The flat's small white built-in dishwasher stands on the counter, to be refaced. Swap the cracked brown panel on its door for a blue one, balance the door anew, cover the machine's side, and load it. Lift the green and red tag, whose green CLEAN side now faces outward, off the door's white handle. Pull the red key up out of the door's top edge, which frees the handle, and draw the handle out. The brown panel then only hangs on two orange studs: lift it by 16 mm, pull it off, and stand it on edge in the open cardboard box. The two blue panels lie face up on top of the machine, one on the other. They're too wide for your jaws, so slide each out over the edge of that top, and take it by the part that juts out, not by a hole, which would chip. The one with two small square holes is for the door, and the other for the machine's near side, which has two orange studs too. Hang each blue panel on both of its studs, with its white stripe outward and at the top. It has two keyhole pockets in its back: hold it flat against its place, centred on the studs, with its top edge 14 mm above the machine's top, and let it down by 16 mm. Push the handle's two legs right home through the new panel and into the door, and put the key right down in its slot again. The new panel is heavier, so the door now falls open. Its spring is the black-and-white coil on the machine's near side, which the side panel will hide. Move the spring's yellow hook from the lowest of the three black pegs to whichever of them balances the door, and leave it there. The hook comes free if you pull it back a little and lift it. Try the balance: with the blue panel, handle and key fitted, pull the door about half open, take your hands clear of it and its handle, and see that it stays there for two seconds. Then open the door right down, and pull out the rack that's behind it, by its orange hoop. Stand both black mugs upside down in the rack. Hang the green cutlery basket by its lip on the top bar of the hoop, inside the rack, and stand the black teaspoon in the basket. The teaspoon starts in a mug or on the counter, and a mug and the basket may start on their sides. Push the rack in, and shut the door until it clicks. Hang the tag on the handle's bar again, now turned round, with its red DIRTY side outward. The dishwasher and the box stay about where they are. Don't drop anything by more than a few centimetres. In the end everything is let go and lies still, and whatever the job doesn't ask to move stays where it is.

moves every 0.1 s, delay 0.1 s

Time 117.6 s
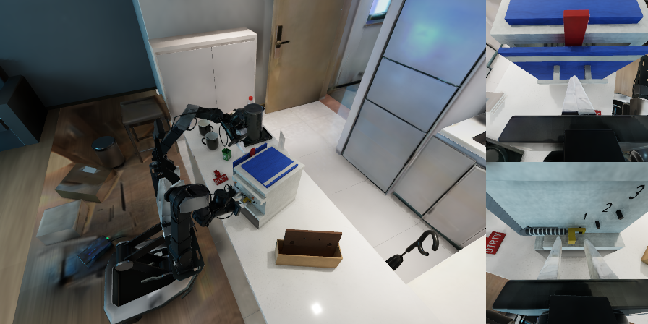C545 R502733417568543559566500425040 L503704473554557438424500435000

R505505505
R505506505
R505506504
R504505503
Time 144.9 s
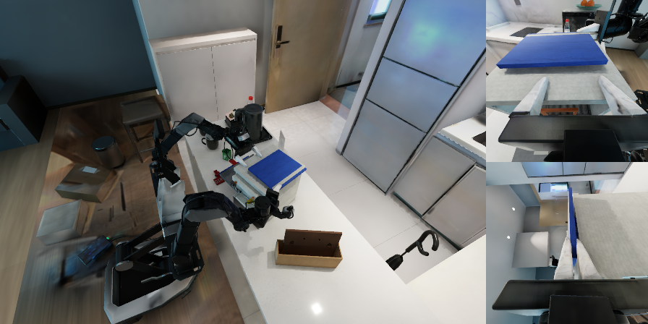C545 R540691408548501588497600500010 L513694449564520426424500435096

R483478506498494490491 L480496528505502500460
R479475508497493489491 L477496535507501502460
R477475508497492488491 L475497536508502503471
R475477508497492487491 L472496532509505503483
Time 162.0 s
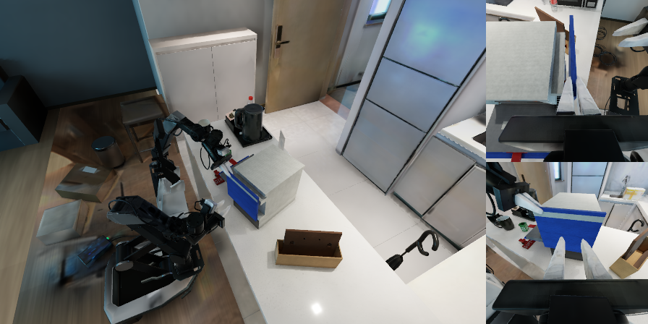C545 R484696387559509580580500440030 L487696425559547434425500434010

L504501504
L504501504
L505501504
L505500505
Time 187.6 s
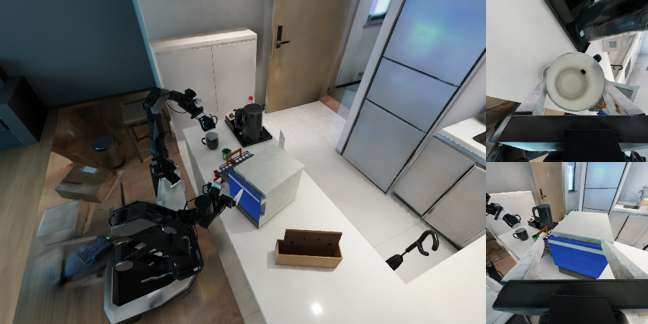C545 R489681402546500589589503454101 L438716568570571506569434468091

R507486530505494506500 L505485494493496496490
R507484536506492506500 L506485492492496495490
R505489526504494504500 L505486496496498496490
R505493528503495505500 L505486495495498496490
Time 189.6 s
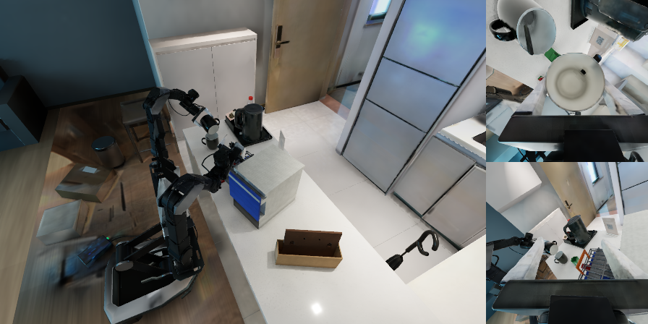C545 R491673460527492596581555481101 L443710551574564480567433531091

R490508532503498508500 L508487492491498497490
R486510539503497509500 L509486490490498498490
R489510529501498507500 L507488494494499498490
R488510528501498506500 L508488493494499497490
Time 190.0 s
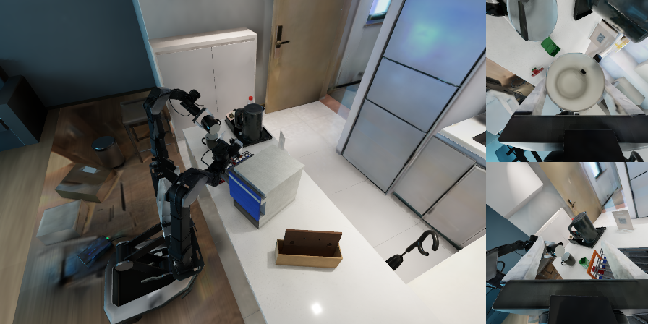C545 R487676471526492596576564485101 L445708547574562474567438542091

R486510530503498507500 L509487491491498497490
R482512536503497508500 L511486489490499497490
R487513527501498507500 L508488493493499497490
R486513526502499506500 L509487492493499498490
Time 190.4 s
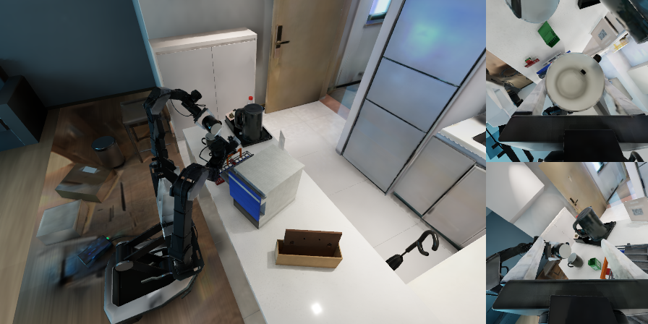C545 R483679482525491596569571488101 L448707544574559468566445552091

R484513528503499507500 L510486489491499498490
R478516533503498508500 L512484486490500497490
R484515525501498506500 L509486492494500497490
R482514524502498506500 L510486491494501497490
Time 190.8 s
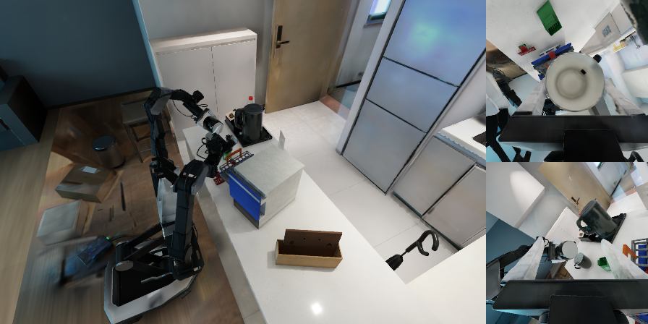C545 R477683491526490596562578492101 L450705539574556462565455561091

R481513525504499508500 L512485488491501498490
R476516529504498508500 L513484484490501498490
R481517523502498506500 L510486489493501497490
R484514518502499505500 L509485490495501497490
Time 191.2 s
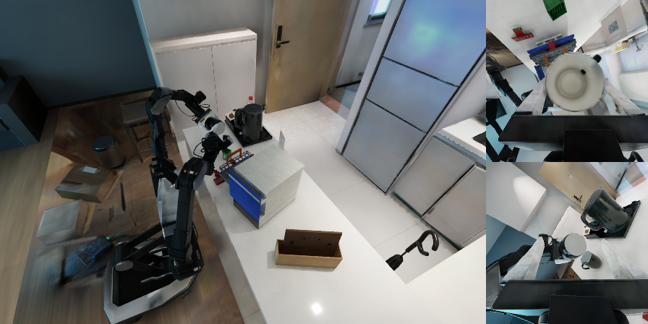C545 R471688500526488596554584496101 L454703534573552456566465567091

R486511515503500505500 L509486490495501498490
R484509513503499504500 L509486490496502497490
R486510512502499503500 L508486492497502496490
R490509510501500503500 L507487494497501496490
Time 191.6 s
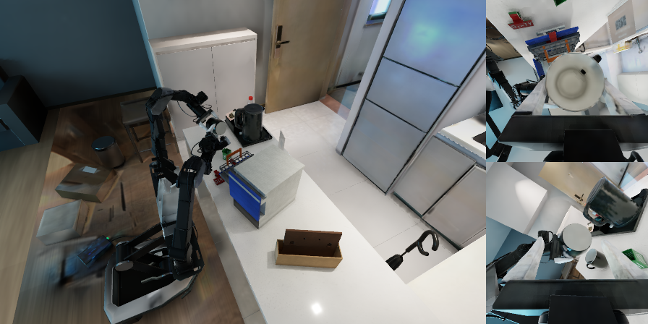C545 R466691505526486595549587499101 L456701530572550451567472569091

R491506508 L506487495498501496490
R492504506501499502500 L505488496499501496490
R493504506 L505488496498501496490
R493505506502500502500 L505488496498501496490
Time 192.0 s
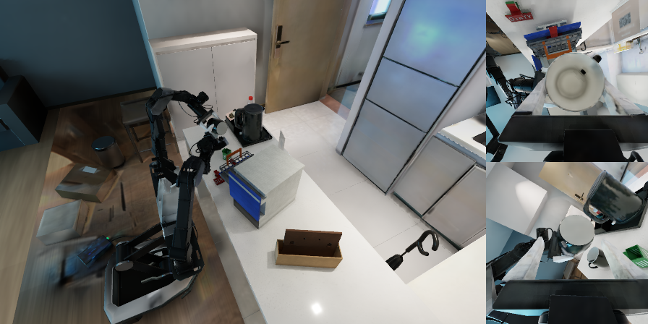C545 R464693507527486595547588500101 L458700528571548449567475570091

R492505506 L504488496498502496490
R493505505 L503489497499502496490
R496502503 L503490499500501496490
R498500502 L502490500501500496490
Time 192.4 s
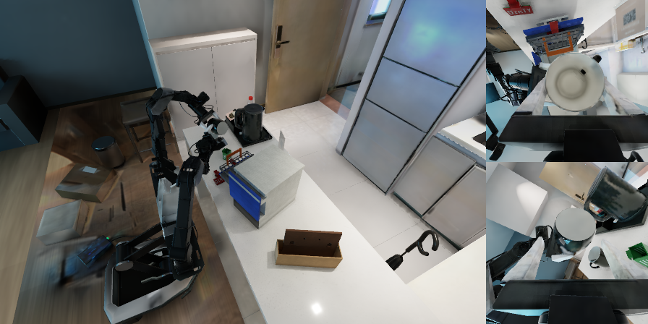C545 R462695509527485595546589501101 L458700526571546447567477570091

R498500501 L502490501501500496490
R498501501 L501491501501501496490
R498501501 L501490500501501496490
R498501501 L501492501
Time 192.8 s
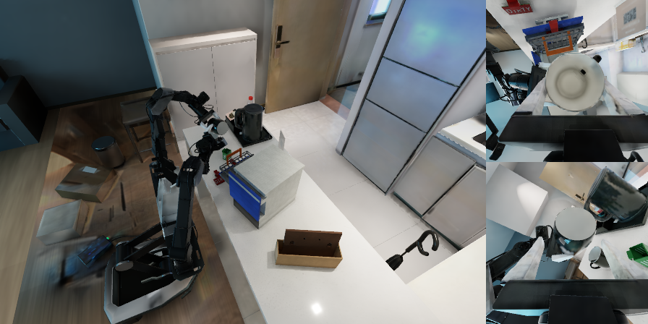C545 R462695509527485595545589501101 L459699526571545447567477570091

L501494501
L501497501
L501498501
hold
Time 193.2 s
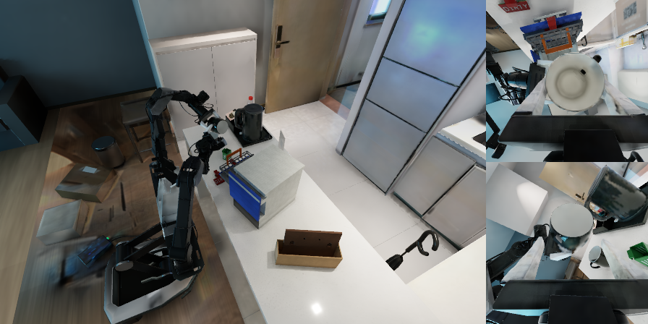C545 R461695509527485595545589501101 L459697526572544447567475570091

hold
hold
hold
R502498510500500501500
R504496520
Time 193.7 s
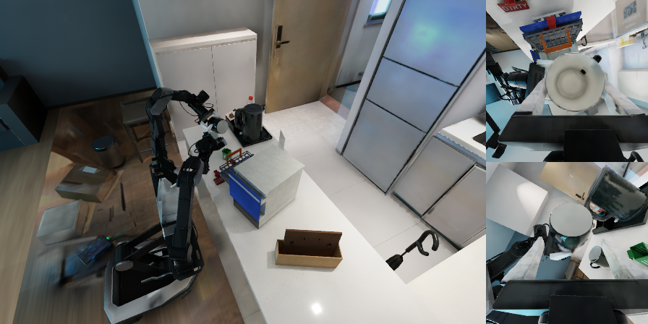C545 R462695510527485595545589501101 L459697526572544447567474569091

R505497523501500501500
R505499520
R505500517
R504500510
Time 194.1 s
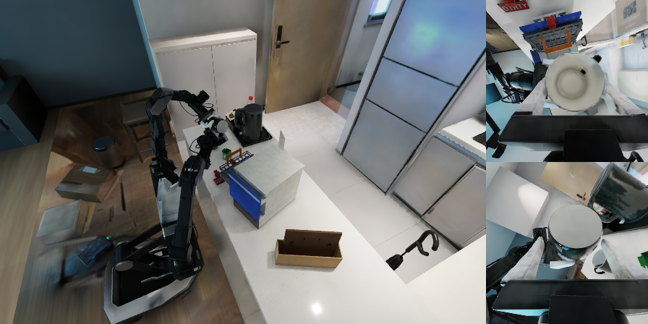C545 R462693518527484595544590503101 L459697526572544447567474570091

R504499508
R504499508
R504500508
R504500507
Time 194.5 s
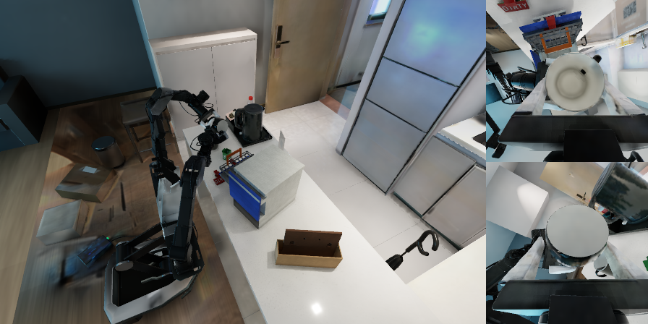C545 R463692521527484595544590503101 L459697526572544447567474570091

R504500507
R504500507
R504500506
R504500503500500501460
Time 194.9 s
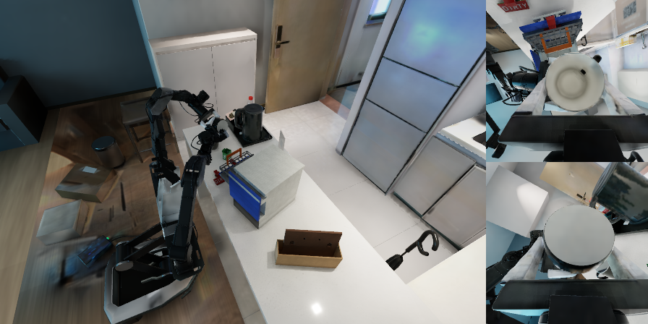C545 R463692524527484595544590503101 L459697526572544447567474570091

R504500501500500501460
R502498499501500500460
R502498499501500500460
R502498499501500500460
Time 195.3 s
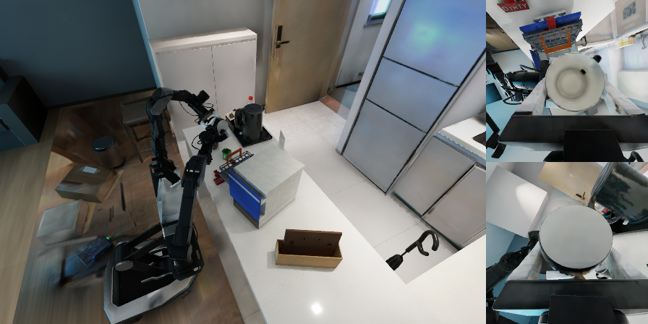C545 R464693524527485595543590502093 L459697527572544447567475570091

R502497499
R502498499
R502498499
R502498499
R502498499
R502498500
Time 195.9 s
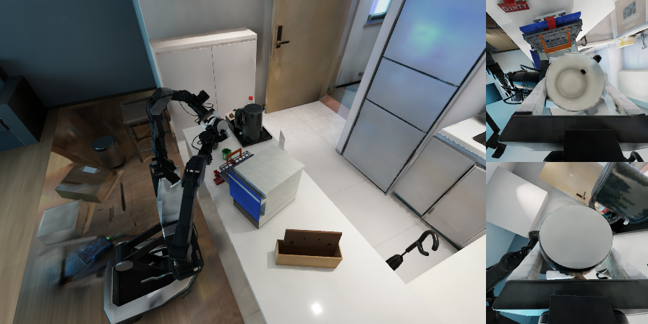C545 R464693524527484595543590503093 L459697527572544447567474570091

R501498500
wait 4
L499500500500500500514
L499500499500500500511
L499500499500500501510
R498496499 L500503501
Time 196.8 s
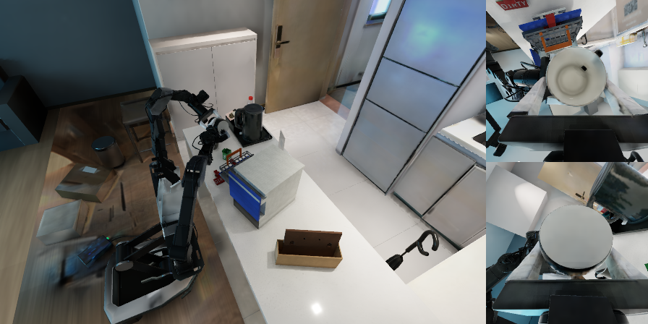C545 R465694525527486595543590501093 L459696526572543446567474569100

R497493499 L501504501
R497493499 L501503501
R498494499 L500503501
R499496499 L489496509
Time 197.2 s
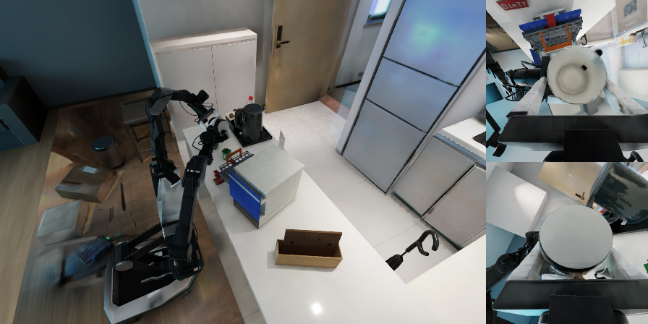C545 R465694524527485595543590502093 L459696526572544446567474569101

R499498500 L479488517
L478485520
L486494522504500496472
L491504524509504493472
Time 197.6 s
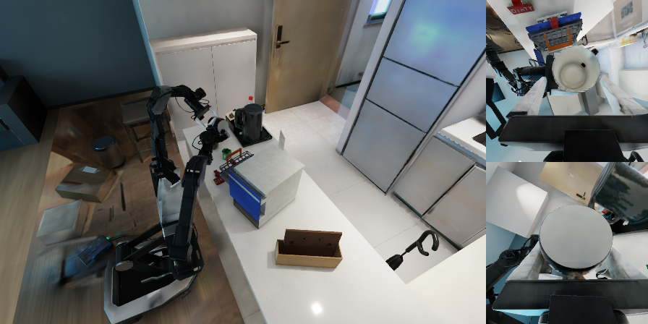C545 R464693524527484595543590503093 L452693531572545446568472567096

R514499494495504497490 L497513522511505493482
R528497488490508493490 L503516518512505493500
R526495488492507495490 L503512511509503494500
R529493485492507495490 L502512508508503494500
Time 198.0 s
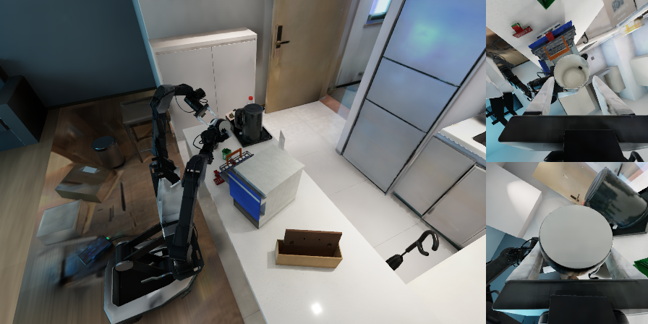C545 R469693522532490594547588493093 L451697538572545448569454556073

R530497484489508493490 L502513509512505493500
R524500487490506495490 L502511507509504495500
R528498485491506494490 L501511507509504495500
R531500482489507493490 L501512507512505494500
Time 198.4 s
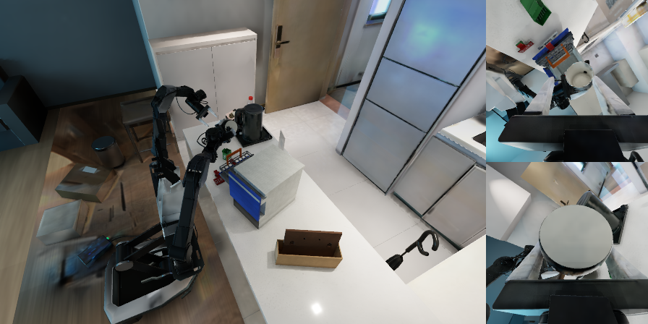C545 R479692517539499592553582478093 L452701540573546450567440544073

R527501484491506495490 L500510506509503495500
R528500484490505494490 L500509505509503495500
R530503483487505492490 L500509505512505494500
R525502486490504495490 L500507504510504495500
